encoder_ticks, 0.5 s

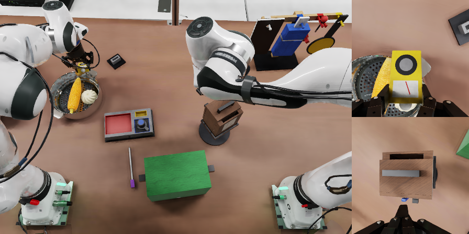R joints 28 -2 26 -116 -11 104 -157, 326 -151 306, 5 -26 -96, -58 78 -24, 0. L joints -71 23 62 -125 -25 132 -9, 536 440 145, -3 4 -100, 27 -96 -5, 51. Camera -151 -7 1105, 42 0 -91, 2 -100 1
2370,2023,2342,731,1921,3231,258,0,1237,2306,2754,628,1762,3546,1949,51

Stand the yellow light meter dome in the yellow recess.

2370,2023,2342,731,1921,3231,258,0,1195,2270,2745,657,1802,3446,1884,11
